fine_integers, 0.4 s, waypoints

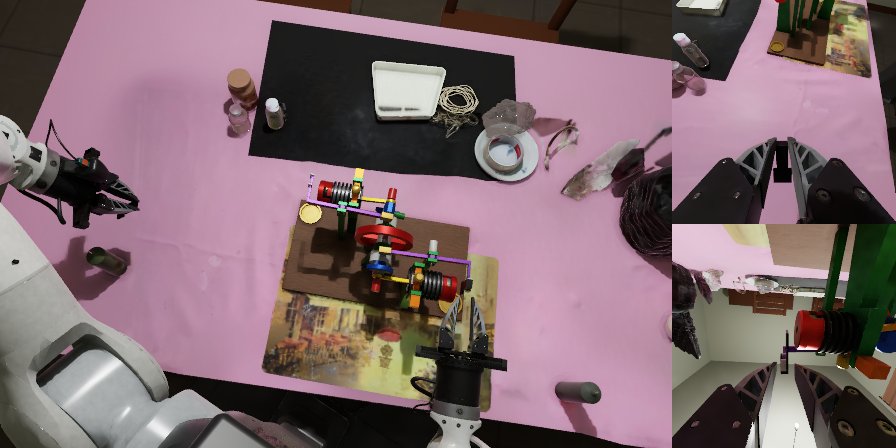R 370 -128 188, 92 37 7, -37 93 -7, 20. L 217 495 153, 25 -45 -86, -82 -57 6, 13. Camera 152 -5 960, 28 17 -95, 53 -85 0
36964,-12830,18755,-3412,14704,2526,2047,21728,49492,15335,24669,-12685,6390,1329

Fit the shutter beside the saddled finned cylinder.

37057,-12816,18776,-3479,14729,2449,1964,35571,32265,27376,18479,-11006,12686,0
